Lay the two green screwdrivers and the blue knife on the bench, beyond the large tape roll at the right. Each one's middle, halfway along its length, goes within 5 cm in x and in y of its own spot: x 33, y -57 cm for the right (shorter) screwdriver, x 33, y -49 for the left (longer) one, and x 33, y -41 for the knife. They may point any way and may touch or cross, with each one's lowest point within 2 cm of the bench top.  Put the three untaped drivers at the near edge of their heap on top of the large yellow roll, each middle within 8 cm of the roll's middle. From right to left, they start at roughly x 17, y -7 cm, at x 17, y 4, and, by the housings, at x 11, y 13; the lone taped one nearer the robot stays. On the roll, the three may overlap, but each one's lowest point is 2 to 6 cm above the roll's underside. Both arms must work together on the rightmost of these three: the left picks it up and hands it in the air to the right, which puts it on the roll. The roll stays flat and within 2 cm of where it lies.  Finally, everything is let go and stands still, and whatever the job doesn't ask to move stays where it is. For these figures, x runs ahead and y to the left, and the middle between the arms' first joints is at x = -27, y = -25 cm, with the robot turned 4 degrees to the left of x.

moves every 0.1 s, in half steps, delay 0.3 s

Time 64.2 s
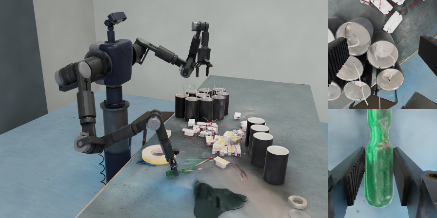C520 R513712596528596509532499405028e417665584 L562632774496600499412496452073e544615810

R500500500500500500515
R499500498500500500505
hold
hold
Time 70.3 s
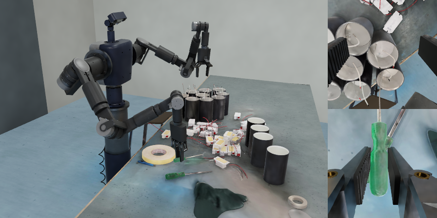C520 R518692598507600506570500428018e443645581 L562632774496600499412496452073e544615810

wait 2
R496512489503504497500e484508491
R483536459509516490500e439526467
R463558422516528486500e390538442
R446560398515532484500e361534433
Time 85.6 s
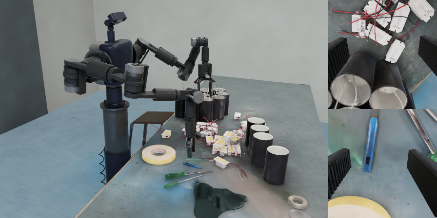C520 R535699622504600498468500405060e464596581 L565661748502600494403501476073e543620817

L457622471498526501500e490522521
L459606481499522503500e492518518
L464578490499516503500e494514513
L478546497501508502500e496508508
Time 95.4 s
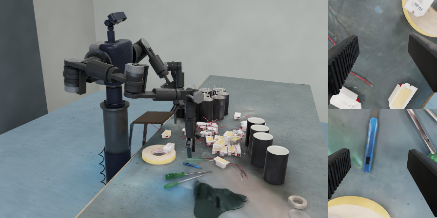C520 R535699622505600498468500405060e464596581 L524684687500598482403495477055e522641772

L550554573536464517500e534448505
L554544578533458516500e532448505
L554532578531454514500e531448508
L553522576526454514500e529446509
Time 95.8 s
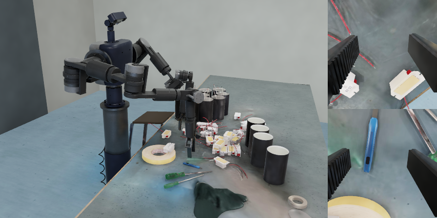C520 R535699622505600498468500405060e464596581 L531698700487599506412491454055e528632773

L553512570524454513500e526448508
L551506564521454510500e521452505
L544500552517458507500e517460507
L537496542513466506500e512466504
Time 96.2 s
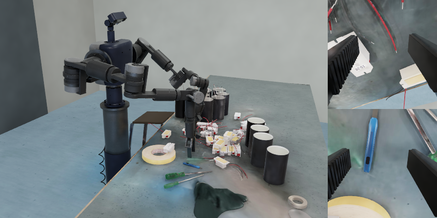C520 R535699622505600498468500405060e464596581 L541704716472594518433494426055e534622774

L527494528508474504500e510474505
L519494518504484501500e506484506
L509498507e503494501
hold
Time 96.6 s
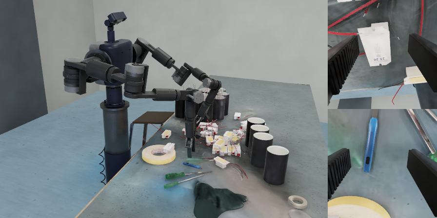C520 R535699622505600498468500405060e464596581 L548703724462591519454499411055e537615775

hold
hold
hold
L494506502
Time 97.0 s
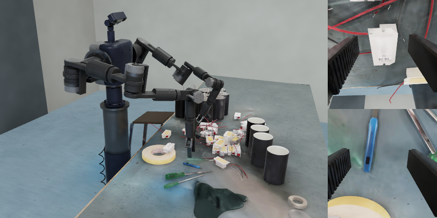C520 R535699622505600498468500405060e464596581 L549703725462591518457500410055e538614776

L488514507
L486520507
L486520507e488548513
L486520507e484554510
L477522500497498503500
L482522504
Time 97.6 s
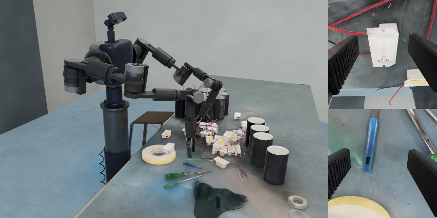C520 R535699622505600498468500405060e464596581 L549706727464591519457502410055e537617779

L488520509
L489520506e480540499
L491520503e476544494
L482524498
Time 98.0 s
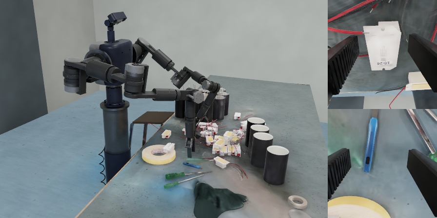C520 R535699622505600498468500405060e464596581 L545710727462591518458500409055e535625781

L486522503
L494512502501500502495
L498504501500500500495
L500500500500498500495
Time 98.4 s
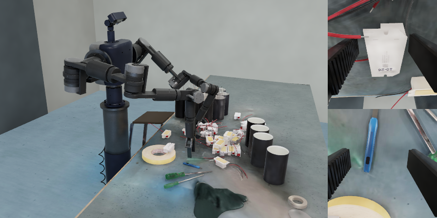C520 R535699622505600498468500405060e464596581 L543714728462591518458500409056e533631781

L500500500500500500490
L500500500502500499490
L500500500500500500490
L500500500500500500490
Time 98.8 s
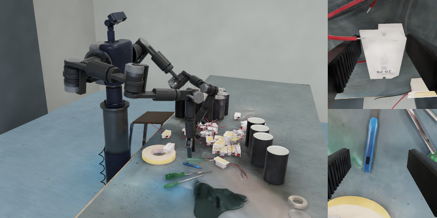C520 R535699622505600498468500405060e464596581 L543714728462591518458500409048e533631781

L500500500500500500495
L500500500500500500495
L500498500500500500495
L500494500500500500505
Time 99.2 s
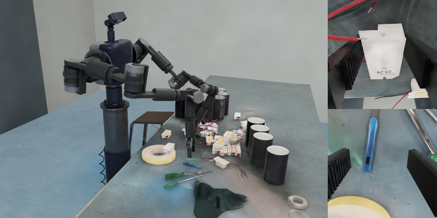C520 R535699622505600498468500405060e464596581 L543714728462591518458500409042e533631781

R498494507500496500500 L502484499e494506496
R498488513499494498500 L503476497e495504493
R499486520501494497500 L499472492
R498486518501492497500 L502472495
R499486515501492497500 L504472494500498500500
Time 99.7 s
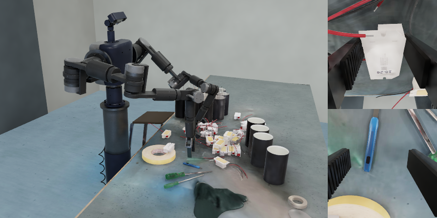C520 R535698623505600498470500405060e464596581 L544712729462591518458501409042e532631781

R501488515499494498500 L504476494
R498472537500484494500 L502462470500482500500
R495450563501472491500 L497446446500466500500
R495442574500468489500 L498440435497464499500
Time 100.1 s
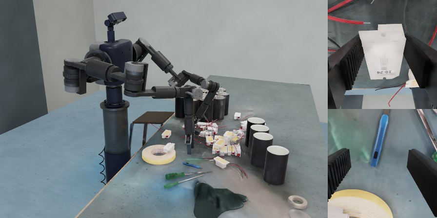C520 R535695626507600499475500403060e464593581 L544707728461590518459501409042e533629780

R496440576502468487500 L498442435497464499500
R495442574502468489500 L498444435498464501500
R494440572500468489500 L497442433498464501500
R495440574500468489500 L495442434498464501500e507468489
